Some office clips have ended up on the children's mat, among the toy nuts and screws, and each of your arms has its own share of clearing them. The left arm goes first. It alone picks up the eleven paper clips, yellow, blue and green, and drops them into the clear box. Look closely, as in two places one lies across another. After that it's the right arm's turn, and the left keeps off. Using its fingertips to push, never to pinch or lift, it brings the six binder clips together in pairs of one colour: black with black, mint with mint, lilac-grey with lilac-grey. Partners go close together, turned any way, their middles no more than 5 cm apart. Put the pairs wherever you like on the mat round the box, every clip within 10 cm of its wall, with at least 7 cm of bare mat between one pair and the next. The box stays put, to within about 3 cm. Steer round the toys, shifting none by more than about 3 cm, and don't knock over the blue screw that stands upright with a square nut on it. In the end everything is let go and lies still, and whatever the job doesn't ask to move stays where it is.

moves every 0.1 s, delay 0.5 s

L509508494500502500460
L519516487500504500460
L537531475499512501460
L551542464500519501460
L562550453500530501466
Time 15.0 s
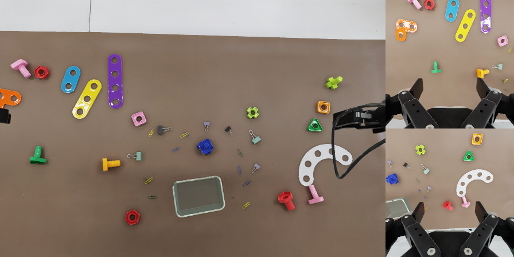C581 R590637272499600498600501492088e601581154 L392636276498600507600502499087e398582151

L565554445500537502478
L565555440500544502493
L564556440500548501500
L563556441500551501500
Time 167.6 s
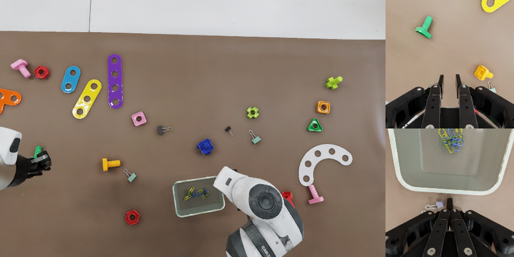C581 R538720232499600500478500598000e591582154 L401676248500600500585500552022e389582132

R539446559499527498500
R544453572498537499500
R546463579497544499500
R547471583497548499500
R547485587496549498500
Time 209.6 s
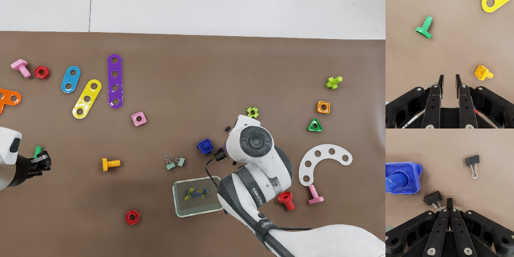C581 R535719264500600501590500543000e586591175 L401676248500600500585500552022e389582132

R495505535496441499500
R492510536496440499500
R491512539496440500500
R491512541496440500500
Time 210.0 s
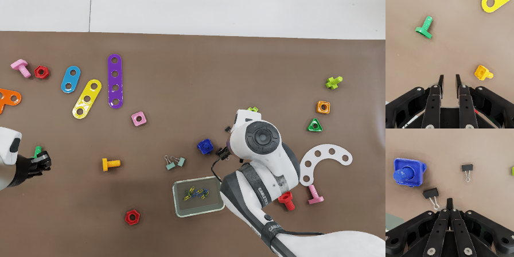C581 R537710269500600503574498567000e587590174 L401676248500600500585500552022e389582132

R491511545495450500500
R491511548495461501500
R491510537496476501500
R492509526496487502500
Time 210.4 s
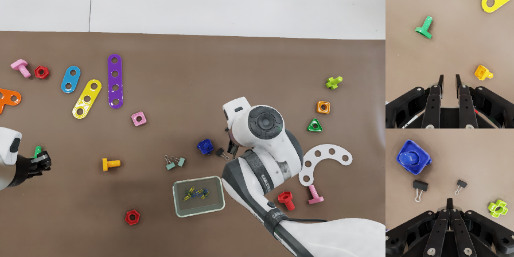C581 R537709277501600503522496597000e588593180 L401676248500600500585500552022e389582132

R494508514496493502500
R495505507496496501500
R496503504496497501500
R497503503496497501500
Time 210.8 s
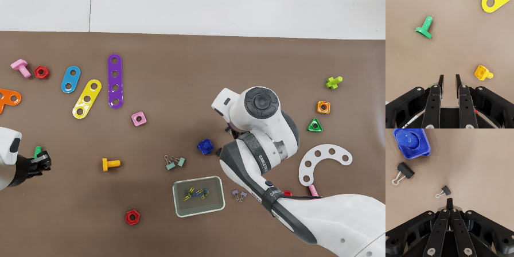C581 R536711289501600503478497598000e588599188 L401676248500600500585500552022e389582132

R497504505497498501500
R498505505
R499504504
R499502502
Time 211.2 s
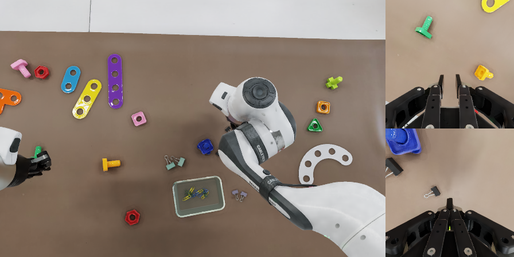C581 R536712290501600502475498597000e588602191 L401676248500600500585500552022e389582132

hold
R499498498
R500497497
R501498497
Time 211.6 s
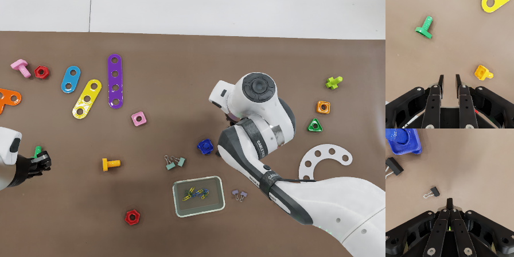C581 R535713292500600500474500597000e588603193 L401676248500600500585500552022e389582132

R502498498
R502498498
R502498498
R502498498
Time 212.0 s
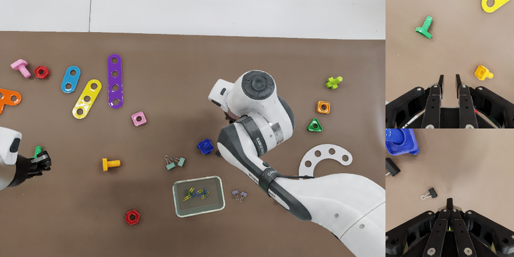C581 R535713292500600499474501596000e588604194 L401676248500600500585500552022e389582132

R502498498
R502498498
R502499498
R502500498
R501501498
R501501498
R501501498
hold
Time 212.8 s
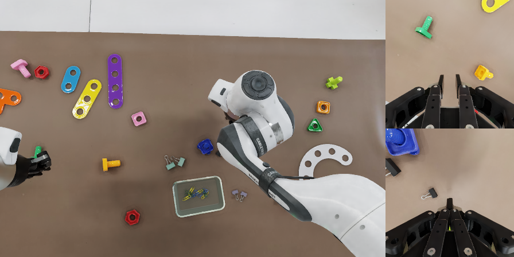C581 R535712292500600500473500596000e588604194 L401676248500600500585500552022e389582132

hold
hold
hold
R499500501
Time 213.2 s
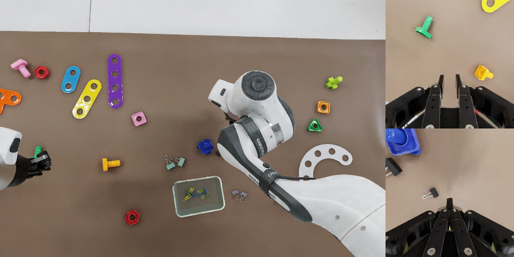C581 R535713292500600499473501596000e588604193 L401676248500600500585500552022e389582132

R499501502
hold
R497509501
R495517499
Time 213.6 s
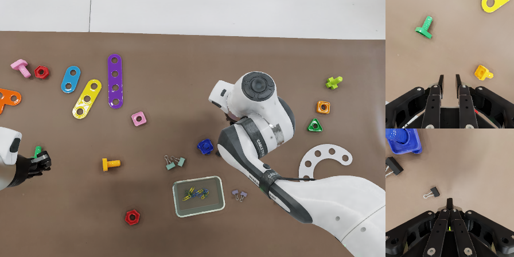C581 R535713291501600499474501596000e588604193 L401676248500600500585500552022e389582132

R495523499
R495525500
R496520502
R496515505
R497510506
R497507506
R497506506
R496506506
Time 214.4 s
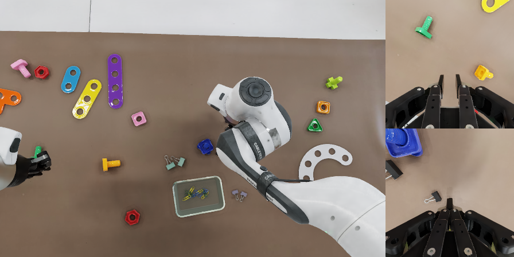C581 R535718289501600500474501597000e588604193 L401676248500600500585500552022e389582132

R498503503
R499500499
R501498494
R502497490
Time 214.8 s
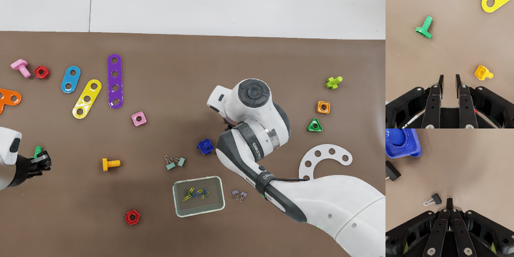C581 R535718290501600500474501597000e588605194 L401676248500600500585500552022e389582132

R504497483
R506496477
R508494471
R510493466
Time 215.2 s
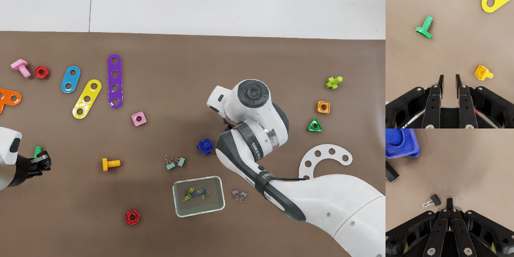C581 R535719290501600500474500597000e588605194 L401676248500600500585500552022e389582132

R512493464
R512493463
R512493463499503502500
R512493463499506502500
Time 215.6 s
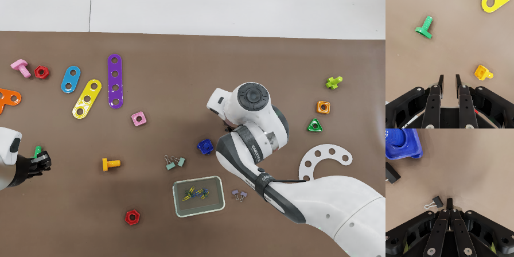C581 R535720286501600500473500596000e588603192 L401676248500600500585500552022e389582132

R512493463499513502500
R511493463499518503500
R510493463499522503500
R510493463499523503500
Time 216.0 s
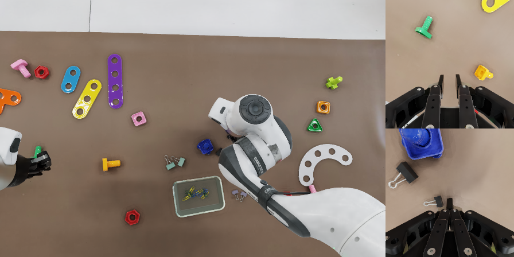C581 R537720280502600501473500596000e589599188 L401676248500600500585500552022e389582132

R509493467499521502500
R507493471499518502500
R504495482499512502500
R500497491499507503500
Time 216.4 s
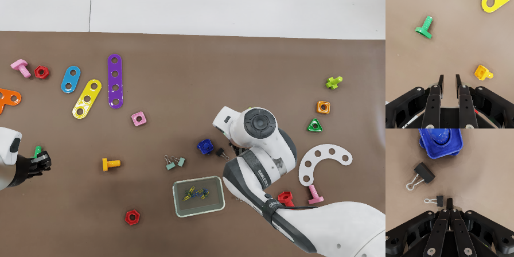C581 R540720272502600501490499599000e590594182 L401676248500600500585500552022e389582132

R499497495499504503500
R498497496499503503500
R498497495499502502500
R498498495499502502500
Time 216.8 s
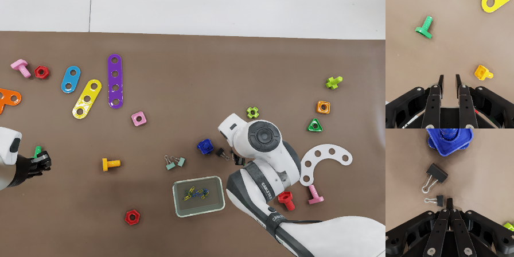C581 R541720266502600501505499600000e590592179 L401676248500600500585500552022e389582132

R498498495499502502500
R499498495499502502500
R499497495
R500497496
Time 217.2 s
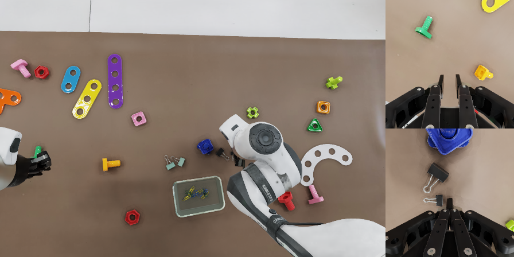C581 R542720266502600501507499600000e590592178 L401676248500600500585500552022e389582132

R501497497
R501497497
R502497498
R501498499
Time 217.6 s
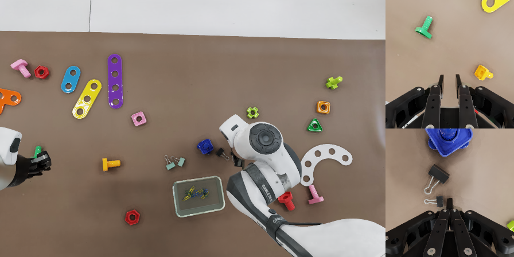C581 R541720266501600500509500600000e590592178 L401676248500600500585500552022e389582132

hold
hold
hold
hold
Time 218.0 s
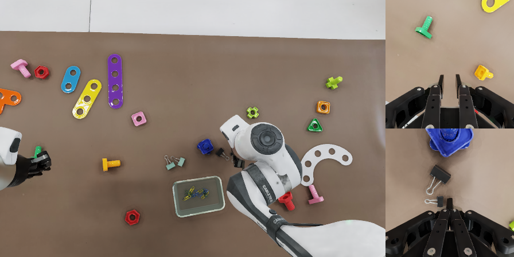C581 R541720265500600500510500600000e590591177 L401676248500600500585500552022e389582132

hold
hold
R501486499
R503471498
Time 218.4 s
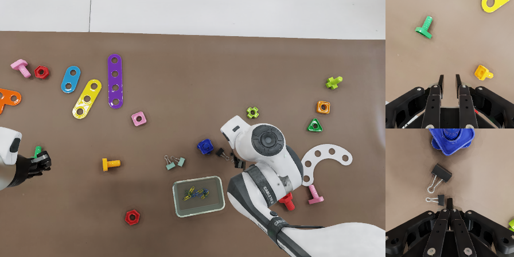C581 R541719265500600500509500600000e590591177 L401676248500600500585500552022e389582132

R509455485
R516444472
R522442459
R527445450
R527456451
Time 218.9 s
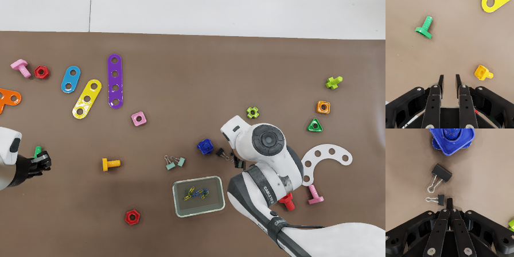C581 R541718265499600501509499600000e591589174 L401676248500600500585500552022e389582132

R525465455
R518480469
R513490481
R508498491
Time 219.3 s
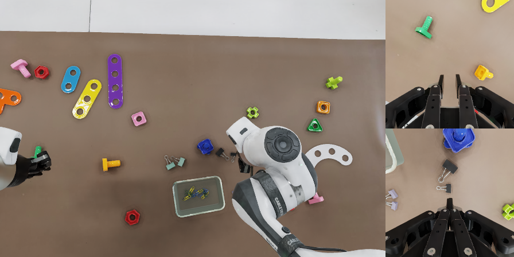C581 R544703258498600501508500600000e592585162 L401676248500600500585500552022e389582132

R505501496
R503501498
R503500499
hold
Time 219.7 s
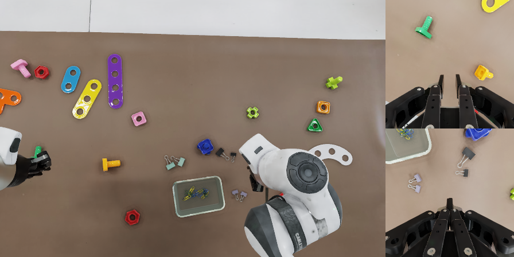C581 R549694248499600502508498600000e594581148 L401676248500600500585500552022e389582132

hold
hold
R498498501
R498498502
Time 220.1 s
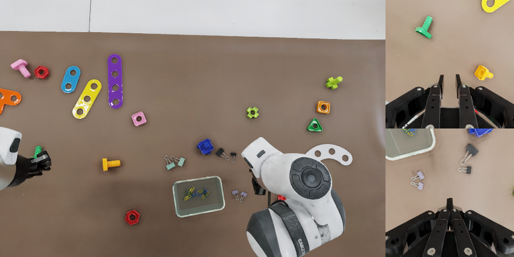C581 R550694247500600501509499600000e595580146 L401676248500600500585500552022e389582132

R498498502
R499499502
hold
hold
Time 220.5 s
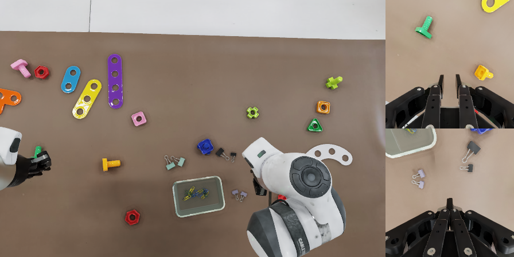C581 R550695246500600500508500600000e595580146 L401676248500600500585500552022e389582132

hold
hold
R505490501499500500540
R511478502499501500540
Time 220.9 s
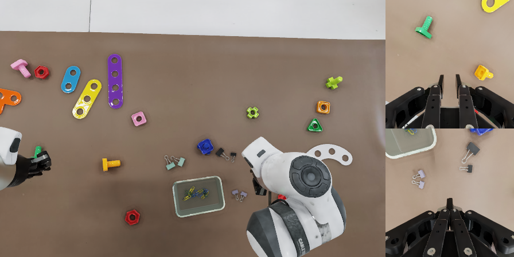C581 R550694247500600500508500600000e595580146 L401676248500600500585500552022e389582132

R537470507500505500540
R561465510501508501540
R584466511501513501540
R596468509501517501540
R595472507501517500537
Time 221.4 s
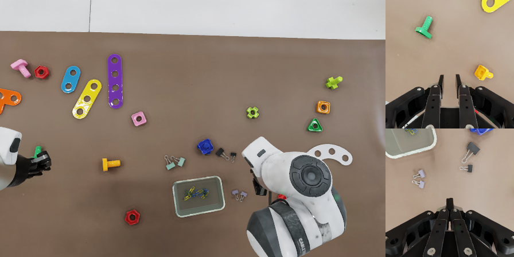C581 R551692247501600499509501600021e595580145 L401676248500600500585500552022e389582132

R589477506501516500525
R573482505501511500513
R561486504501506499500
R538491502501503498500
